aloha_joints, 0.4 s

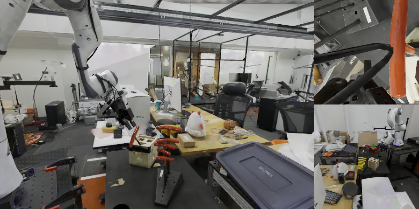R joints 10 28 20 -125 -70 129 71, 518 173 268, 34 -50 -80, -11 82 -56, 47. Camera 168 -567 562, 56 80 -20, 82 -58 0
[0.175, 0.487, 0.353, -2.183, -1.226, 2.258, 1.247, 0.55]

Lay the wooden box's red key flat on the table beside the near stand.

[0.165, 0.580, 0.308, -2.134, -1.293, 2.318, 1.284, 0.52]
